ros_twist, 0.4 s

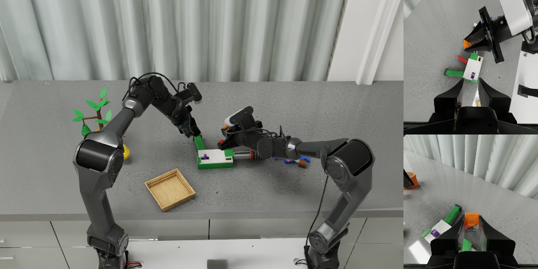R 338 -48 110, 76 48 -44, 56 -82 7, 23. L 297 63 162, 15 -52 -84, -95 -32 2, 26. Camera -653 64 1065, 71 -2 -70, -2 -100 0

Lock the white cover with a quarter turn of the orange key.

right_twist: {linear: {x: -0.146, y: 0.089, z: -0.008}, angular: {x: 0.39, y: -0.26, z: 0.34}}
right_gripper: {position: 0.000}
left_twist: {linear: {x: -0.053, y: -0.047, z: 0.058}, angular: {x: -0.20, y: 0.40, z: 0.69}}
left_gripper: {position: 0.027}
